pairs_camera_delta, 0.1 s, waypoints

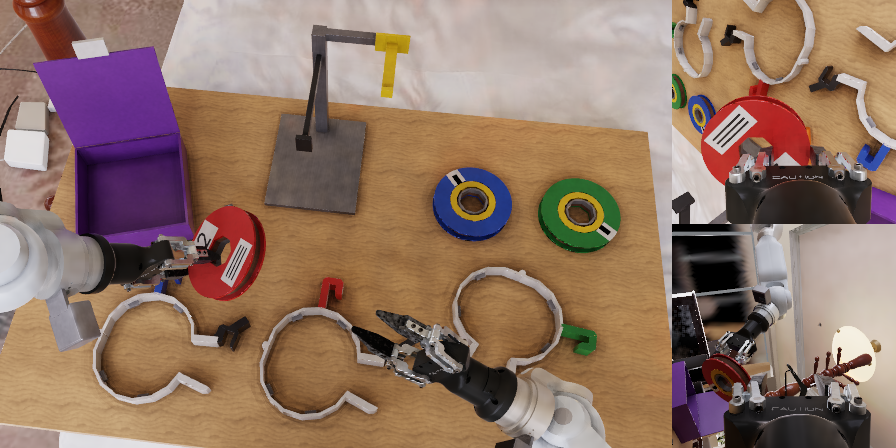R 41 118 783, -85 -50 -19, 43 -43 -79, 61. L -182 53 909, 53 5 85, -78 42 46, 43. Camera 1072, 0 -44 -90

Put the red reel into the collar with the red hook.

R: position x=+0 y=-1 z=+0 rotation rx=+0.3 ry=+0.3 rz=-0.5 grip=-1 | L: position x=+11 y=+7 z=-5 rotation rx=+0.4 ry=+2.4 rz=-0.2 grip=-43
